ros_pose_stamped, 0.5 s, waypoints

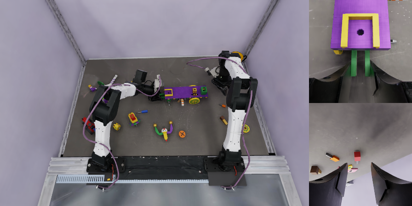R 418 -389 55, -7 -16 -98, 62 -78 8, 44. L 403 9 31, 5 -87 -49, -100 -5 0, 31. Camera -162 12 954, 49 4 -87, 0 -100 -4
right_pose: {position: {x: 0.4176, y: -0.3894, z: 0.0545}, orientation: {x: 0.941, y: 0.326, z: -0.060, w: 0.065}}
right_gripper: {position: 0.0444}
left_pose: {position: {x: 0.4028, y: 0.0089, z: 0.0312}, orientation: {x: 0.626, y: -0.594, z: 0.368, w: 0.346}}
left_gripper: {position: 0.0305}

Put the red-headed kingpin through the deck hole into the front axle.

right_pose: {position: {x: 0.4081, y: -0.3915, z: 0.0529}, orientation: {x: 0.938, y: 0.332, z: -0.082, w: 0.063}}
right_gripper: {position: 0.0447}
left_pose: {position: {x: 0.4029, y: 0.0090, z: 0.0312}, orientation: {x: 0.626, y: -0.594, z: 0.368, w: 0.346}}
left_gripper: {position: 0.0000}
